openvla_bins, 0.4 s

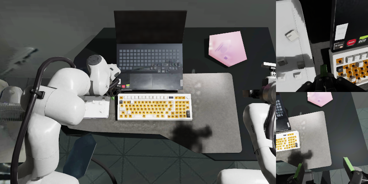R 485 10 1397, -2 1 100, 100 4 2, 87. L -134 28 1805, 17 50 85, 99 -7 -16, 1. Camera 1630, 0 -50 -87

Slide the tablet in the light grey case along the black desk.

128 128 128 128 128 128 254 128 132 136 128 128 128 1
